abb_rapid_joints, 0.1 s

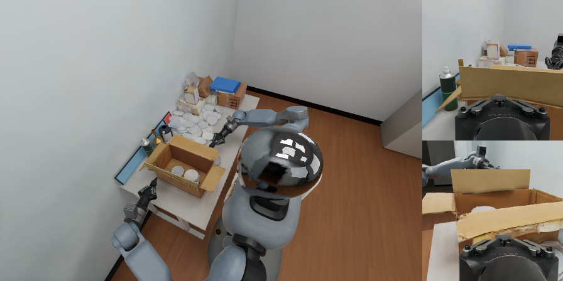R joints -109 20 55 93 57 19 -66, 341 -316 149, 37 88 -32, 92 -39 0, 0. L joints 36 -57 -10 -96 -25 24 60, 499 -2 210, 22 -94 -26, -97 -23 0, 0. Camera 78 240 1071, 24 -55 -80, -92 -40 0
T_ROB_R: MoveAbsJ [-109.2,19.6,55.2,93.4,56.9,19.5,-65.5], vmax, fine, tool0;
T_ROB_R: g_MoveTo 0.0;
T_ROB_L: MoveAbsJ [36.4,-56.6,-10.3,-96.3,-25.3,24.2,60.4], vmax, fine, tool0;
T_ROB_L: g_MoveTo 0.0;

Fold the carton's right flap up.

T_ROB_R: MoveAbsJ [-110.6,20.5,59.0,94.6,57.0,17.4,-66.7], vmax, fine, tool0;
T_ROB_L: MoveAbsJ [34.6,-56.3,-8.4,-93.5,-25.4,23.2,60.5], vmax, fine, tool0;
